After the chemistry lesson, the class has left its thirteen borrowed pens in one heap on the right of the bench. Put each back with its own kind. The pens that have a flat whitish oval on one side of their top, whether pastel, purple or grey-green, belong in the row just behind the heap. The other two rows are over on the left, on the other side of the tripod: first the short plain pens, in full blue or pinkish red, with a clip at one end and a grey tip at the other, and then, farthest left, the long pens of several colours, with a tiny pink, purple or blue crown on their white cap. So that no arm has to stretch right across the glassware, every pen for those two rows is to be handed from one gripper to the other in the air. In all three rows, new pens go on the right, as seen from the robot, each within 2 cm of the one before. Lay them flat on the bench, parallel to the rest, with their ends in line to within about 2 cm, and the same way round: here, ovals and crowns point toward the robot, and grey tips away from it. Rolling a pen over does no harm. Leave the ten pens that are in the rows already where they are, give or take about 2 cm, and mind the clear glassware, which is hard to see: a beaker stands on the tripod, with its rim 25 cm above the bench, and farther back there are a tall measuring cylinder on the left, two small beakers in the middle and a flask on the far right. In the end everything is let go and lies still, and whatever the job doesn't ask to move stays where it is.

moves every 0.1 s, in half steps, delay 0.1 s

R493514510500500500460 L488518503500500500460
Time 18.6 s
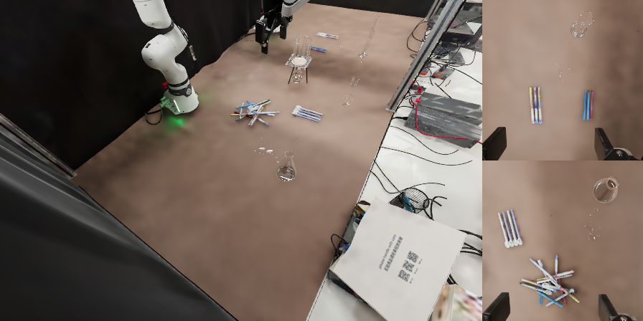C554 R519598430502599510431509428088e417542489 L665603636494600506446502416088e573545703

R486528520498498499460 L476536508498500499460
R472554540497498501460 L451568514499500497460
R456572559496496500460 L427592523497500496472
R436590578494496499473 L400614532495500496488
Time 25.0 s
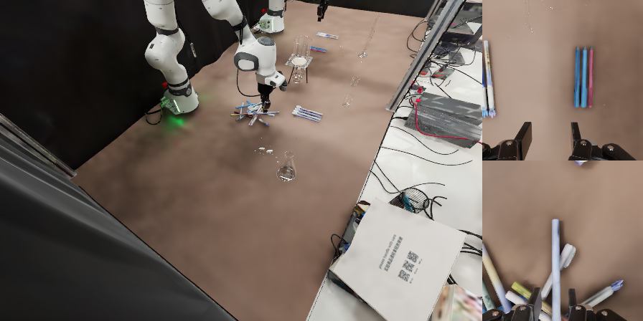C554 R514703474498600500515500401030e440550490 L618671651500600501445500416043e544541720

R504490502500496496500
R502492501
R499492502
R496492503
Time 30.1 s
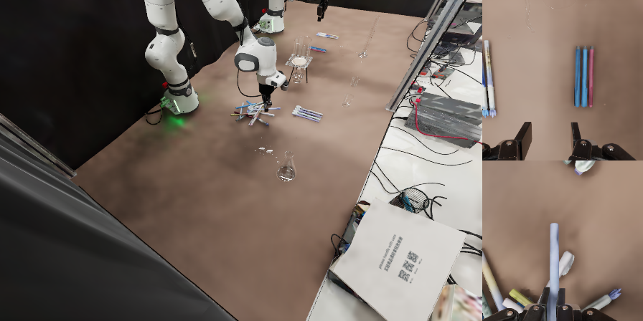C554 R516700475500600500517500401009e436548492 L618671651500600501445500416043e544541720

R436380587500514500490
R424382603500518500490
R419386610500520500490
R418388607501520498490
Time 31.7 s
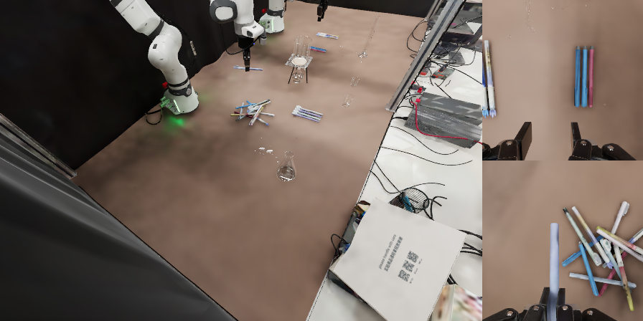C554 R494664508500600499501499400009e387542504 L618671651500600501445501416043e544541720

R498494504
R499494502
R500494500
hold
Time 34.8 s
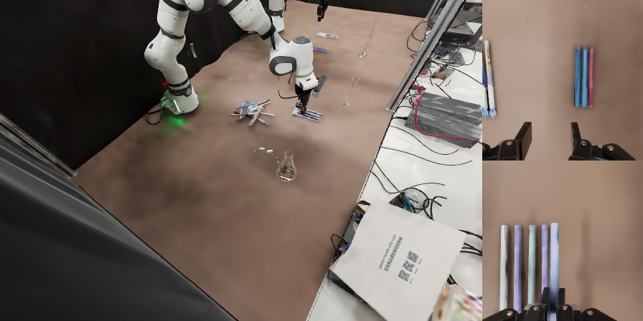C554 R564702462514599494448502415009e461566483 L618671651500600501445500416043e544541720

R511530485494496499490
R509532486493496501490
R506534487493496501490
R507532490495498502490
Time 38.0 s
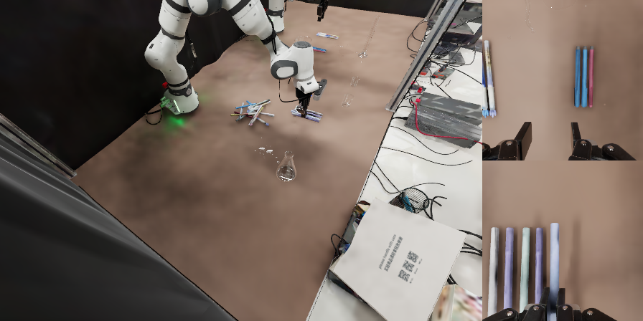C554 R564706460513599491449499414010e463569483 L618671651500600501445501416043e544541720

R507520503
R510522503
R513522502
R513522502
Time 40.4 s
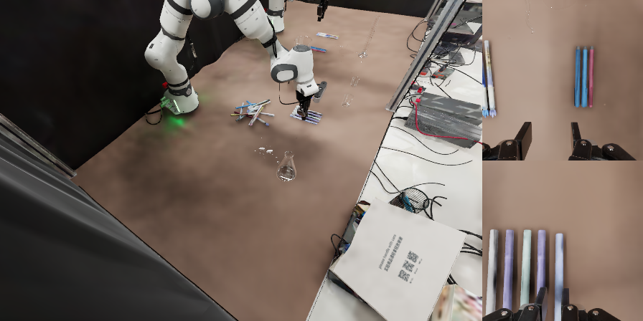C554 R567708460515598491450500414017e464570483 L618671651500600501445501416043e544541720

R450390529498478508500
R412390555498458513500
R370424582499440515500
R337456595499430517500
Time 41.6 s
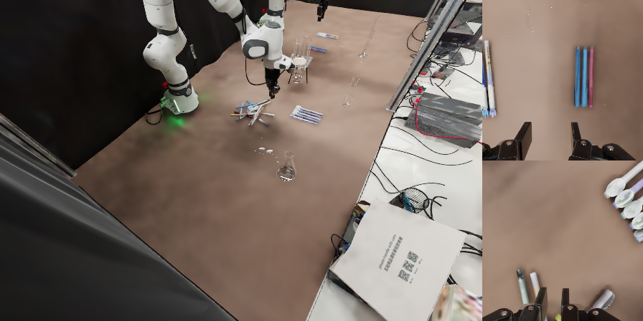C554 R520697496500600499542499409017e438549492 L618671651500600501445501416043e544541720

R417546525503472499500
R447546508503484499500
R471530500501492498500
R485520495
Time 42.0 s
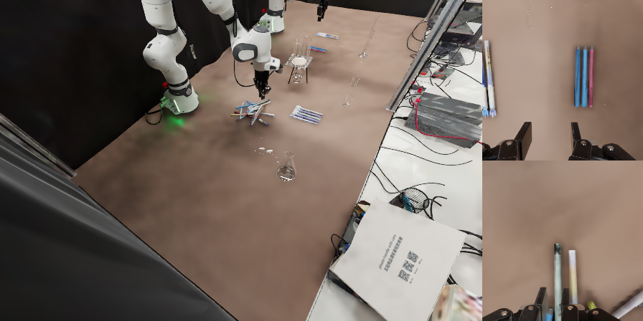C554 R511703500499600500553500415017e437548493 L618671651500600501445501416043e544541720

R487512494
R490506493
R489502495
R489502495
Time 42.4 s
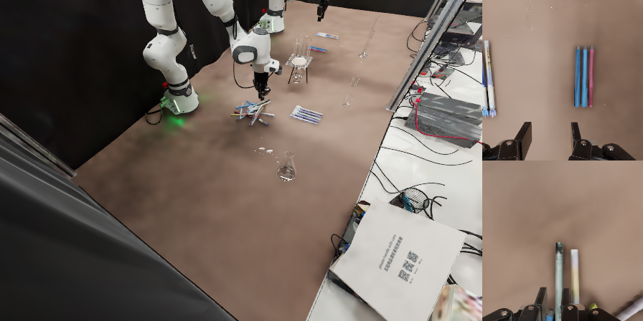C554 R511704500500600500553500415017e438549493 L618671651500600501445501416043e544541720

R489502495
R489502495
R491500496
R495498497
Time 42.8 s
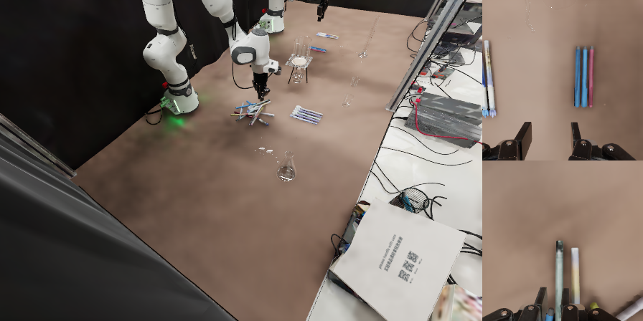C554 R510705499500600500554500416017e438549493 L618671651500600501445501416043e544541720

R499496497
R499494497
R501494498
R501494498
R501494498
R500494500
R500494500
R500496500
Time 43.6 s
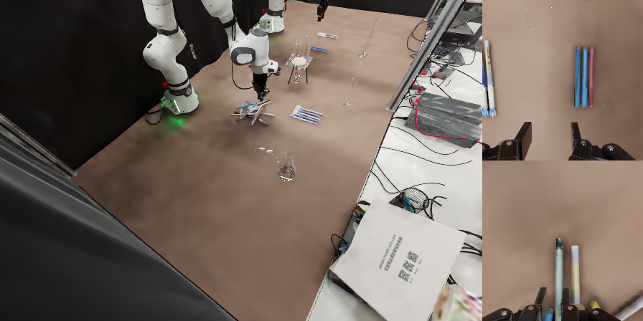C554 R510705499500600500554500416017e438548493 L618671651500600501445501416043e544541720

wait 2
R496500503
R496500503
R496500503
hold
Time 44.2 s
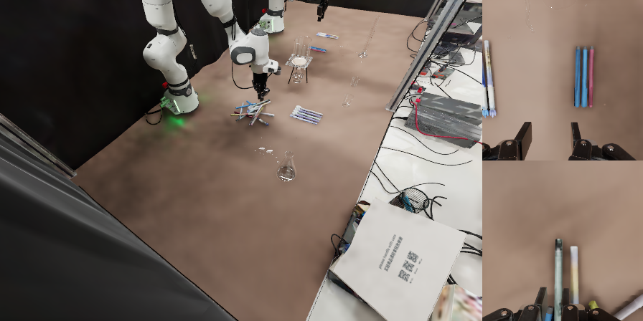C554 R510705499501600500554500416017e438548493 L618671651500600501445501416043e544541720

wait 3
R499508497
R499518497
R499526497
R501534498
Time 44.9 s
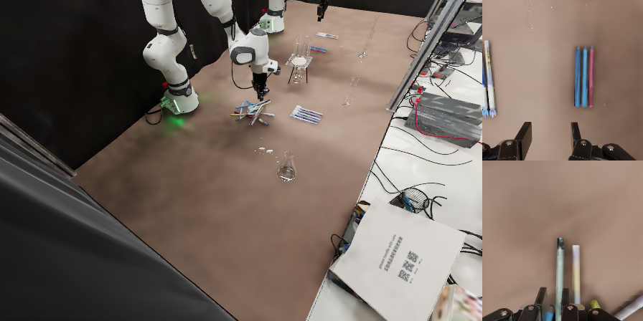C554 R509705499500600499555499417017e438548493 L618671651500600501445501416043e544541720

R504538500
R507540503503506499500
R510540507503506499500
R511538510
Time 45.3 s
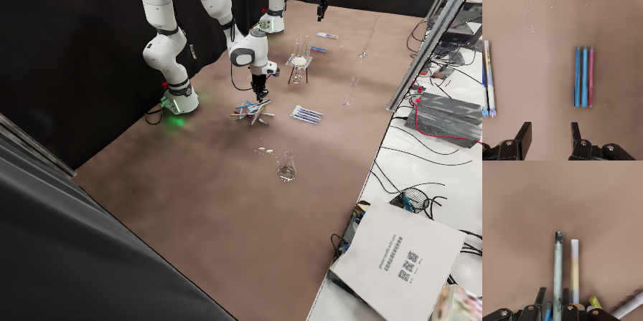C554 R508707497500600499555499416017e439549492 L618671651500600501445501416043e544541720

R513536511
R513532511
R515530510
R515528510
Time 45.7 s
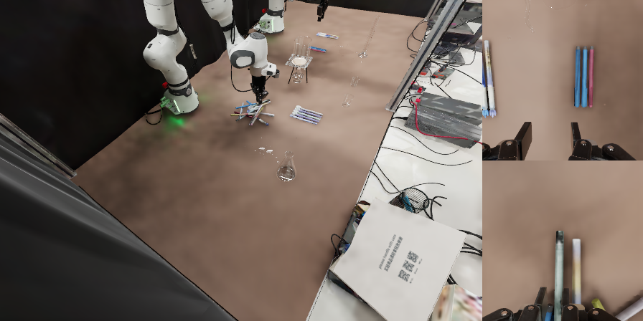C554 R508709498500600499555499416017e440550492 L618671651500600501445501416043e544541720

R516526508
R516526508
R516526508
R514524507
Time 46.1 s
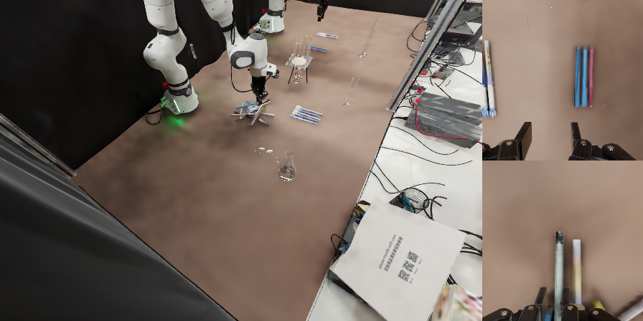C554 R508710498500600499554499416017e441550491 L618671651500600501445501416043e544541720

R513518506
R510512503
R506504501500500500482
R503498499500500500482
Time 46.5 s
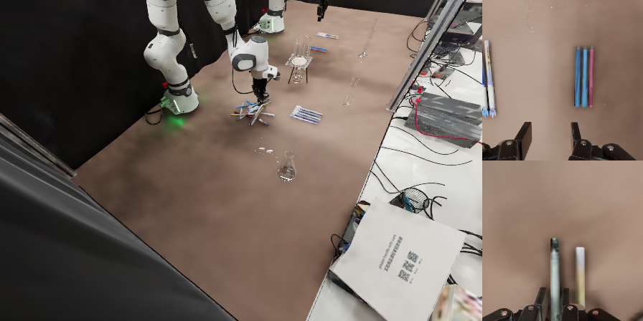C554 R510713499500600500553500415017e444552491 L618671651500600501445501416043e544541720

R498494499500500500482
R496492498500500500491
R496492498500500500491
R496492498500500500491
R496492498
R496492498
R496492498
R496492498
R496480500
R494466499
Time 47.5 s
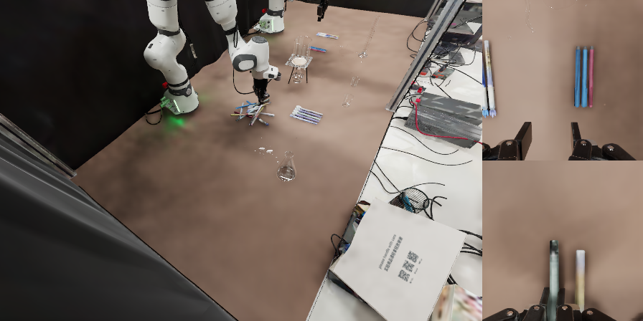C554 R511712499501600500553500415009e444552491 L618671651500600501445501416043e544541720

R491446500
R489430499
R477406502499502502491
R465386503499508502491
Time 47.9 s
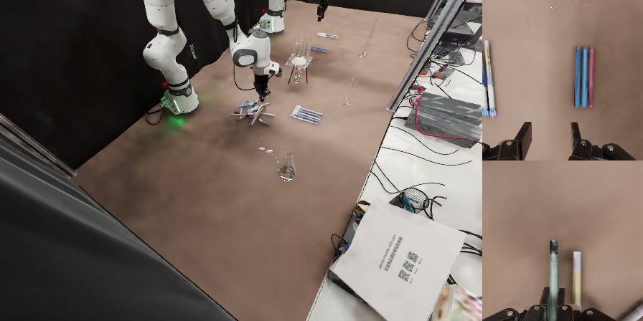C554 R512704500500600501552500414009e436548493 L618671651500600501445501416043e544541720

R440370514497520501491
R420360519498532499491
R404356525496540498491
R396356528495544497491
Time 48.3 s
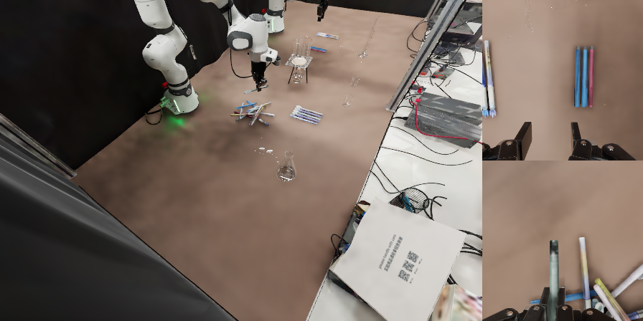C554 R505686502498600502539502408009e416543502 L618671651500600501445501416043e544541720

R404368529495544497491
R413382529495542496491
R435412524498532495491
R450436521500526496491
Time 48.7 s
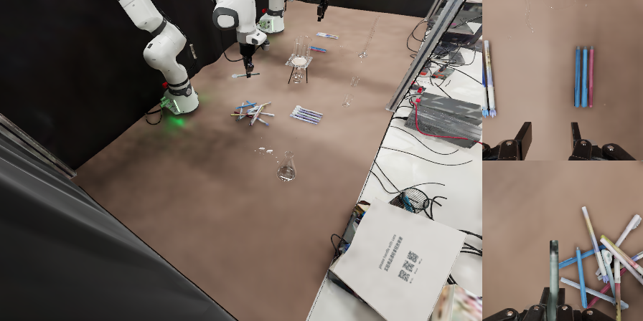C554 R492667506498600498519499402009e390543513 L618671651500600501445501416043e544541720

R471466515502516496491
R485484513504510497491
R494496513505504498491
R498500514506502501491
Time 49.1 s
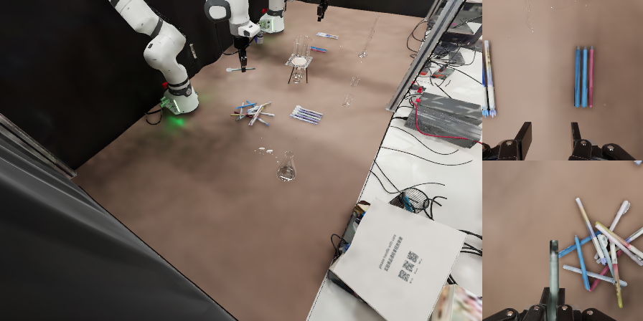C554 R489663506500600497514497401009e380545516 L618671651500600501445501416043e544541720

R499500515504502500491
R499498515
R500498513
R499498511
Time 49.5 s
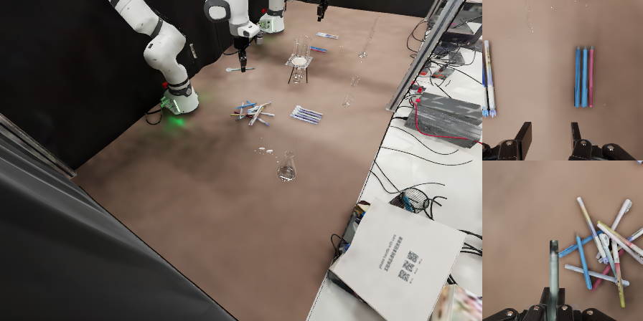C554 R489663507500600498513498401009e379545516 L618671651500600501445501416043e544541720

R499498506
hold
hold
hold
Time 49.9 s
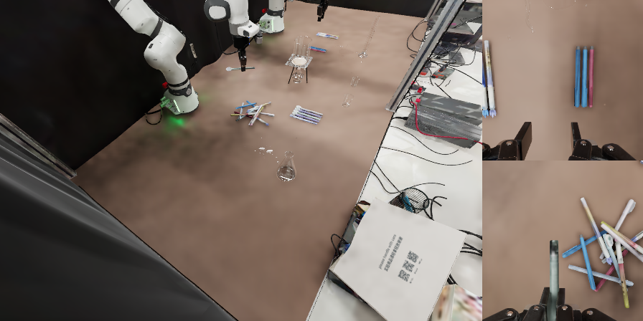C554 R489663508500600499513499401009e379545515 L618671651500600501445501416043e544541720

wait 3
R518506486501504498491
R534512474501508498491
R570526451499516497491
R602540431497522496491
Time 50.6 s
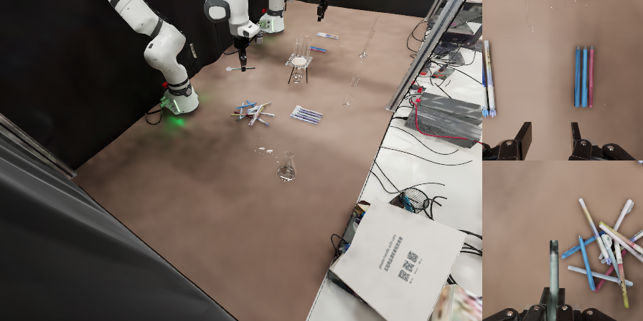C554 R491663506502600499509499400009e383545514 L618671651500600501445501416043e544541720

R633556413496528498491
R654568405498530499491
R667576405502530501491
R673580408503530499491
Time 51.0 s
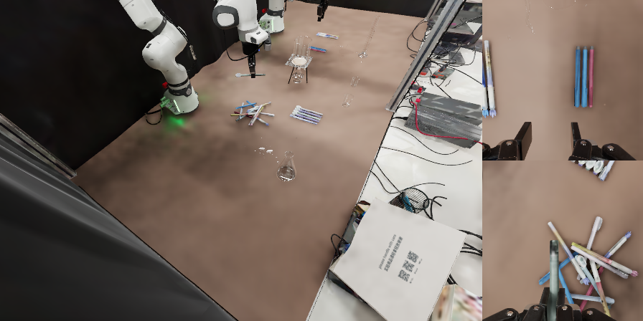C554 R506668492505600495493496400009e400542509 L618671651500600501445501416043e544541720

R675582408503530499491
R676580409504532497491
R676578411504532495491
R675578408505532494491
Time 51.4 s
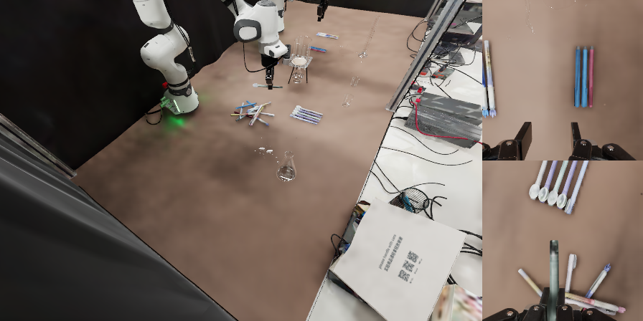C554 R528676478505600494476496403009e425544495 L618671651500600501445501416043e544541720

R673578403503530493491
R673580403502530492491
R668586408502528492491
R663594414502528492491
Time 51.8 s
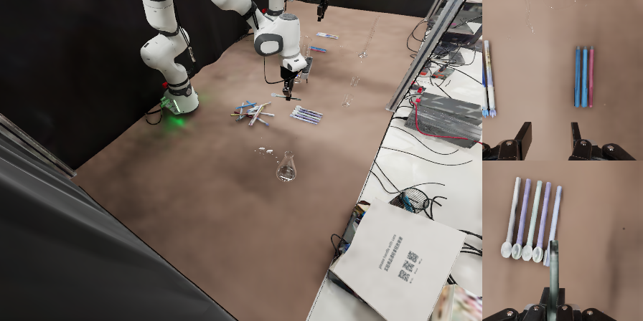C554 R549684463508599494459498409009e443554482 L618671651500600501445501416043e544541720

R632610432501522494491
R602624449500516496491
R568618468499508497491
R548602483
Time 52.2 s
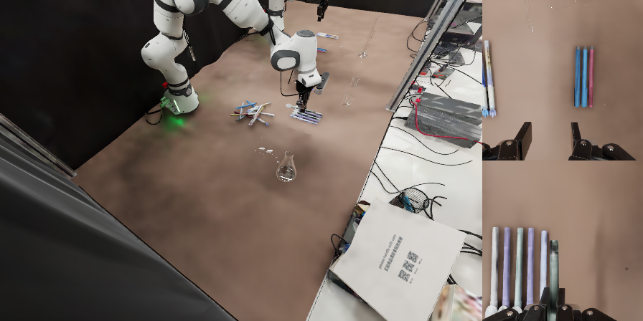C554 R563697455509599494449500414009e456565476 L618671651500600501445501416043e544541720

R533570491
R525544494
R520526494
R519520493
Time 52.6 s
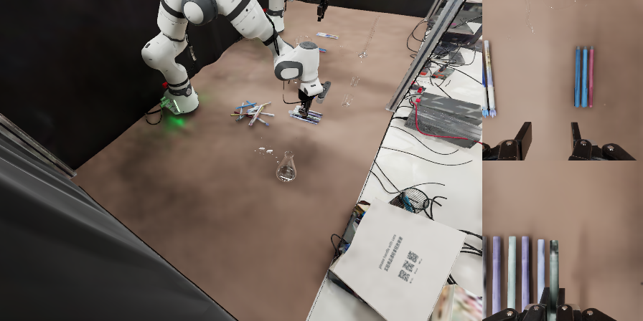C554 R565703455509599495449500414009e461571474 L618671651500600501445501416043e544541720

R517520493
R513522495
R510522498
R507516499
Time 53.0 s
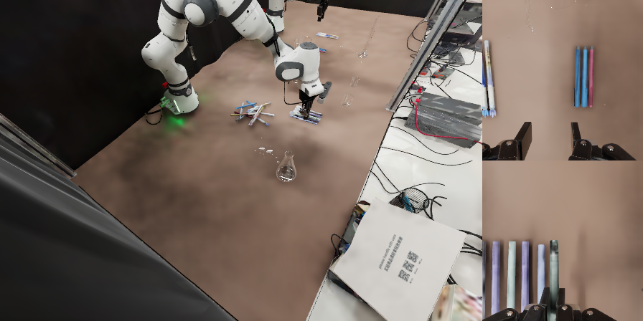C554 R566705454510599493449499414009e462572473 L618671651500600501445501416043e544541720

R503506499
hold
R498492499
R498492499
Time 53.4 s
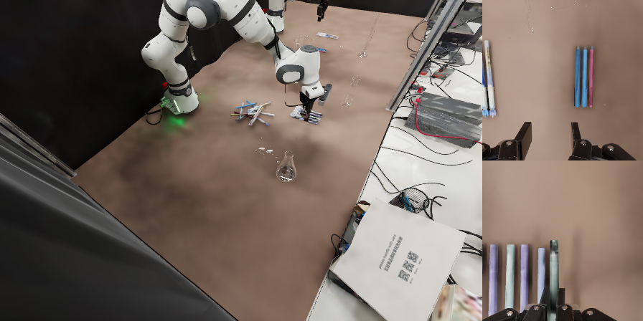C554 R568706454511599493449500414009e463574473 L618671651500600501445501416043e544541720

R496494500
R493496501
R493496501
R493496501
R493496501
R493496501
R493496501
R493496501
R493496501
R493496501
R493498501
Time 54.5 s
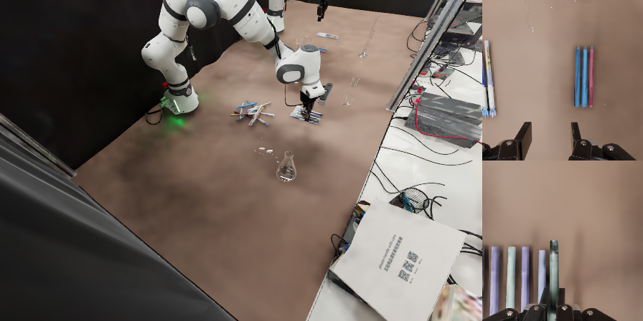C554 R568706453511599493449500414009e463573473 L618671651500600501445501416043e544541720

R493500501
R495500502
hold
hold
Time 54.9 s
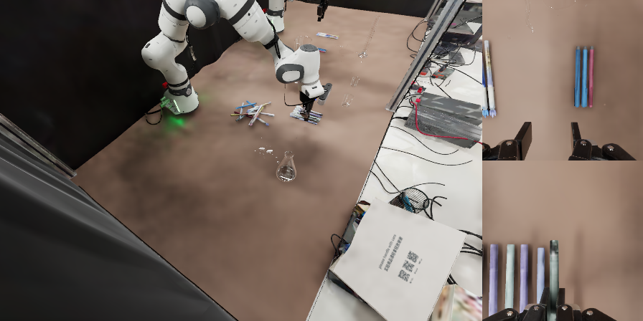C554 R567705454511599493449500414009e463573473 L618671651500600501445501416043e544541720

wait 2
R500506500
R499512497
R500518496
R502522496
R506522496
R508522497
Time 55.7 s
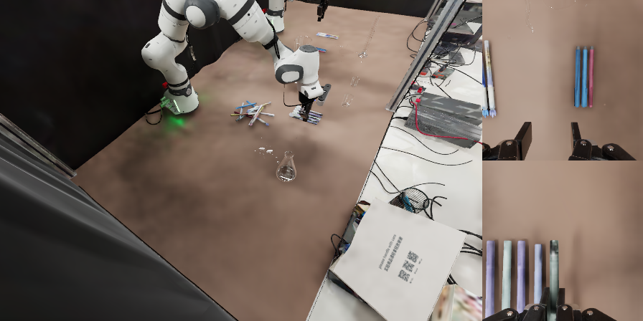C554 R565706454510599493449499414009e463573473 L618671651500600501445501416043e544541720

R511522496
R513524495
R513524495
R514524493
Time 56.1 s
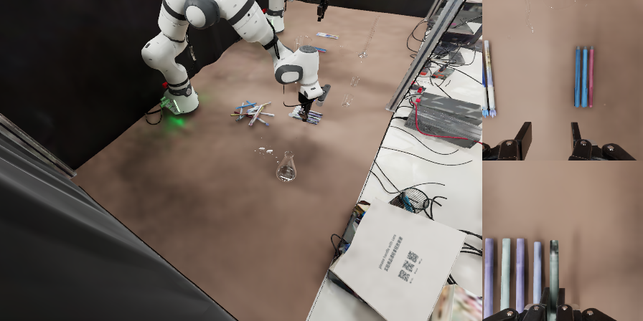C554 R565707454509599494449499414009e463573473 L618671651500600501445501416043e544541720

R516522494
R516522494
R516520494499500497514
R517520493499500497508
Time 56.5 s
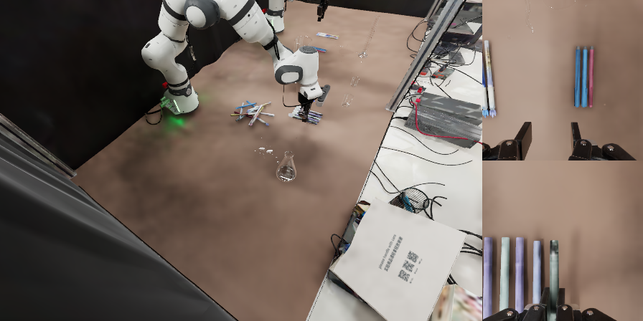C554 R565708454509599494449499414009e463573473 L618671651500600501445501416043e544541720

R517518493499500497508
R518512495
R515506496
R512502499
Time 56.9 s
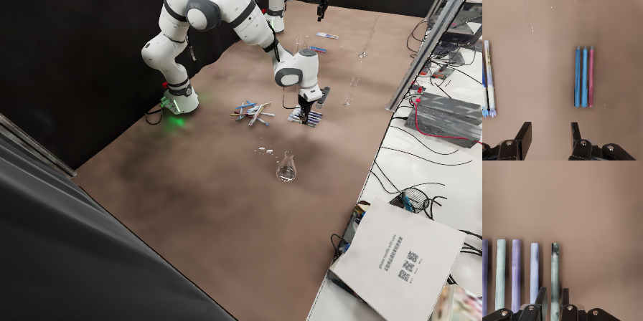C554 R566710453510599494449500414017e464575472 L618671651500600501445501416043e544541720

R509498500
R504496502
hold
R496498500
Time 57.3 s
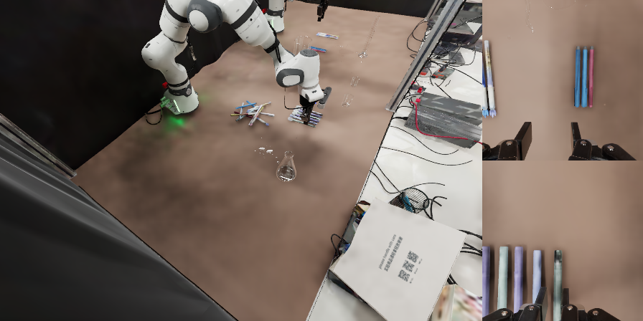C554 R568710453511599493450500414017e465576472 L618671651500600501445501416043e544541720

R494500499
R494500499
R496480500
R495462502
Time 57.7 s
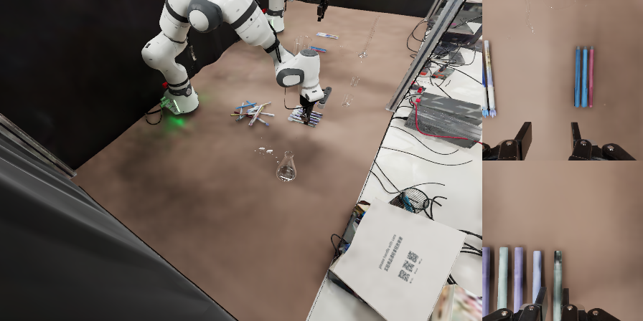C554 R568710453511599493449500414017e464575473 L618671651500600501445501416043e544541720

R489426504
R483394507501498503500
R441386531497484505510
R397394557496470509510
